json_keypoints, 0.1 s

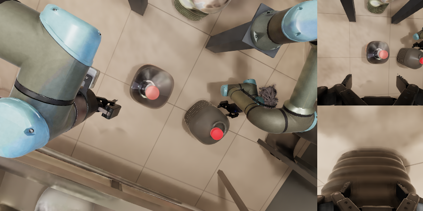R -420 -555 147, -53 21 -82, -36 -93 -1, 87. L -461 170 988, 0 -12 -99, 0 -99 12, 87. Camera -314 85 1531, -18 -14 -97, 43 -90 5
{"right": {"points": [-355.5, -580.2, 245.3, -400.2, -504.7, 147.4, -439.0, -604.8, 146.8]}, "left": {"points": [-460.3, 183.7, 1107.3, -460.6, 116.5, 994.4, -460.7, 222.8, 981.9]}}

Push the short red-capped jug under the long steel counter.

{"right": {"points": [-359.0, -575.5, 248.6, -404.7, -500.2, 151.0, -442.9, -600.8, 150.6]}, "left": {"points": [-460.3, 183.8, 1107.1, -460.5, 116.7, 994.2, -460.5, 223.0, 981.7]}}
